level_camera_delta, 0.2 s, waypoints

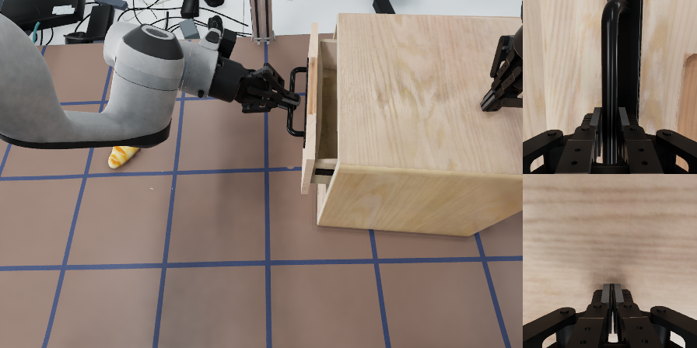R 341 440 323, 0 100 1, 0 1 -100, 1. L 28 538 407, 91 40 -10, 40 -92 0, 11. Camera 791, -4 91 42, 100 5 0

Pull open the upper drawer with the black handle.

R501509499500500501499 L443502507501499503489
